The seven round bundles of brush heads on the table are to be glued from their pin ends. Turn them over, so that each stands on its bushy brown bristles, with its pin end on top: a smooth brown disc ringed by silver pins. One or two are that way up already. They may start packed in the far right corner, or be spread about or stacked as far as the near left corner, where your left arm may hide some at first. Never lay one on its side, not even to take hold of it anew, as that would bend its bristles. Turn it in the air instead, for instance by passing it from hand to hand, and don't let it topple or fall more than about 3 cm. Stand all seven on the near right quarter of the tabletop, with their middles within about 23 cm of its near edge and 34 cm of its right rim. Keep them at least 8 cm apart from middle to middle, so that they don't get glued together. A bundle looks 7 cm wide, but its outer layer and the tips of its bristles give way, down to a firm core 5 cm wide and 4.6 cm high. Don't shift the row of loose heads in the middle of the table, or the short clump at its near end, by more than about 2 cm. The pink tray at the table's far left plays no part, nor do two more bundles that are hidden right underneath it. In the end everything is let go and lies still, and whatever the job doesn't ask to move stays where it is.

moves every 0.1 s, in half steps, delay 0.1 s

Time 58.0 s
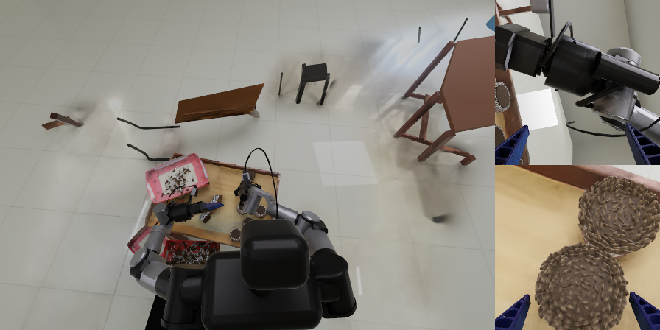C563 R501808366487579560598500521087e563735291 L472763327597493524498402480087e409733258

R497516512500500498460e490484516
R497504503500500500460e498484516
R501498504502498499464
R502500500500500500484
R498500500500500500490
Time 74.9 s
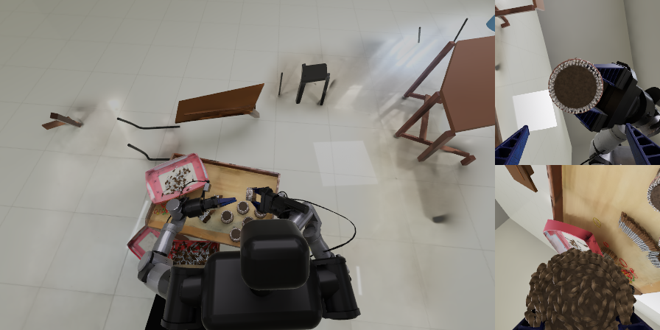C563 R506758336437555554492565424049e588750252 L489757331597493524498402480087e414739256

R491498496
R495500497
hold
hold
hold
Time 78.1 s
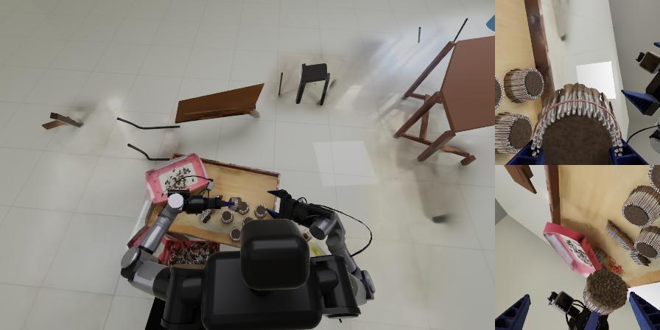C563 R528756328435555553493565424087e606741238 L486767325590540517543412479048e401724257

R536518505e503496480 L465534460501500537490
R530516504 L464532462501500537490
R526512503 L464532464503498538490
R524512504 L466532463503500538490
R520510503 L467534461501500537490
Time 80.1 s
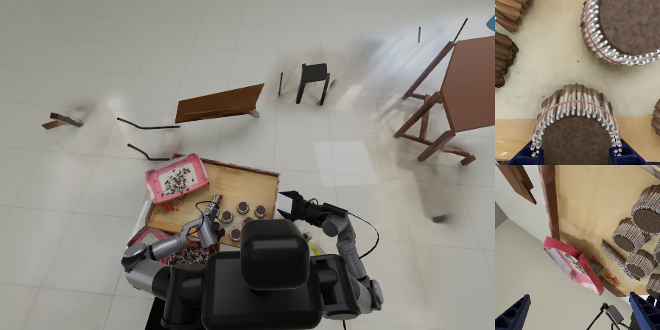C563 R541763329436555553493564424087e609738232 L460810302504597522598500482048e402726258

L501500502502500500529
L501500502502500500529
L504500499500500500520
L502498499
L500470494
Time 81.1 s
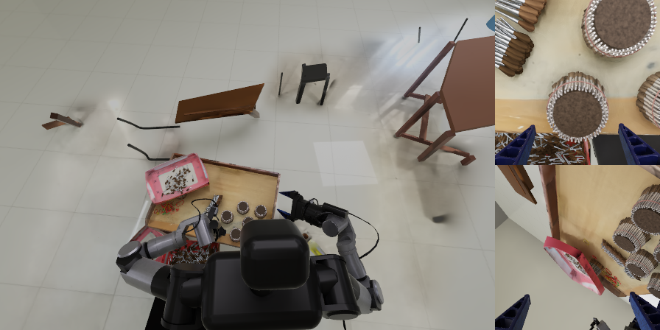C563 R541762329435555553493565424087e609737232 L459796302504598522598500482075e400721261

L497442545
L496444548
L494454548
L495464544
L496470540
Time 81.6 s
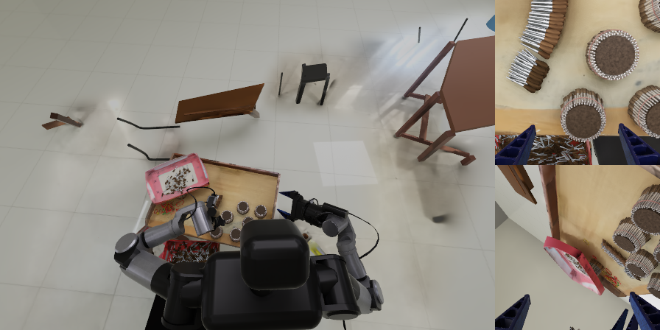C563 R541762329435555553493565424087e609737232 L459783311504597522598500482075e400715268

L498476531
L499484520
L498488516e498478514
L500488516e496474516
L496488517
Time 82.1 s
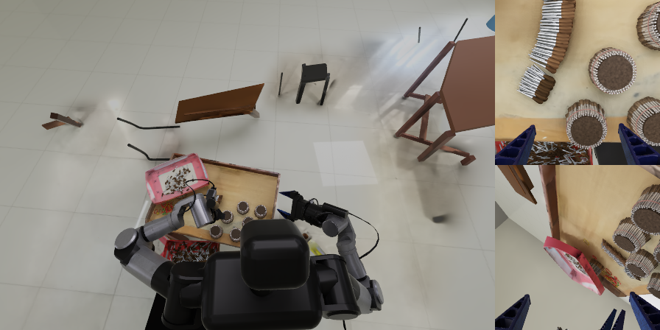C563 R541762329435555553493565424087e609737232 L459778318504597523598500482075e401712272

L497492512
L498492510
L498492510
L498492510
L499494510e498482508
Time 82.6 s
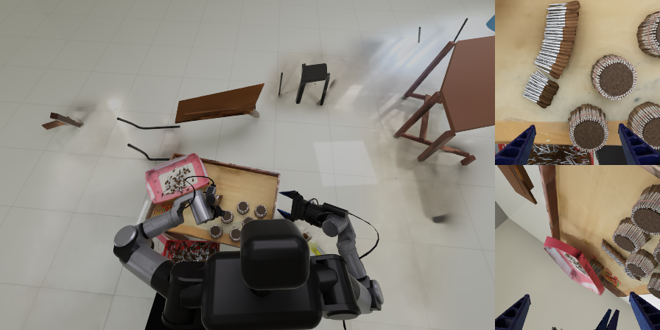C563 R541762329435555553493565424087e609737232 L459776320504597523598500482075e401709274

L500494508e498480510
L497496505
hold
hold
hold
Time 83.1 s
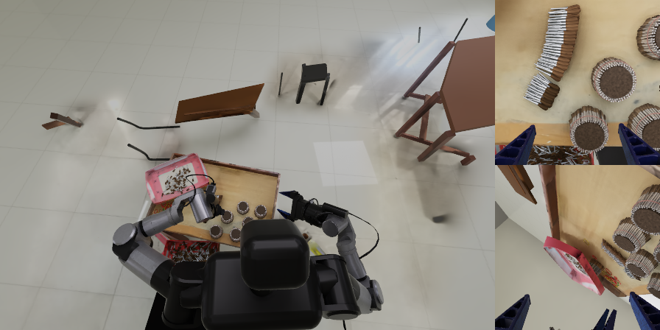C563 R541762329435555553493565424087e609737232 L459775321504597523598500482075e401707276

hold
hold
hold
hold
hold
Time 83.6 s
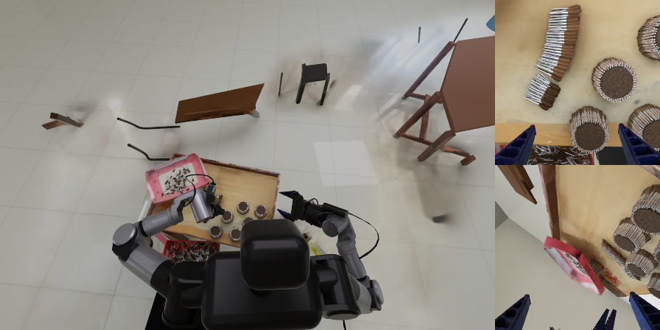C563 R541762329435555553493565424087e609737232 L458775321504597523598500482075e401707276

hold
hold
hold
hold
hold
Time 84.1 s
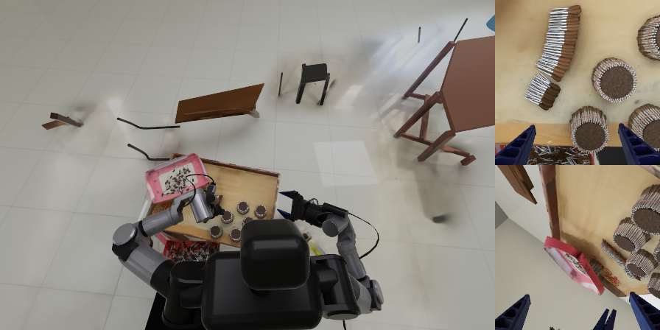C563 R541762329435555553493565424087e609737232 L458775321504597523598500482075e401707276

done
